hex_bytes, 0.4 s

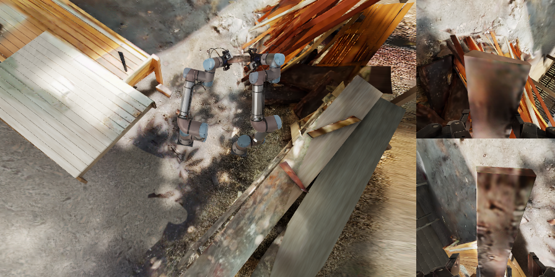R 382 1344 1179, -63 60 49, 9 69 -72, 88. L 279 1376 1191, 61 51 60, -12 -69 71, 56. Camera 1822, 7 93 36, 100 -8 0

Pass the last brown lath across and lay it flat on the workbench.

8048007FE8008008000007FC8037F3800800800D03
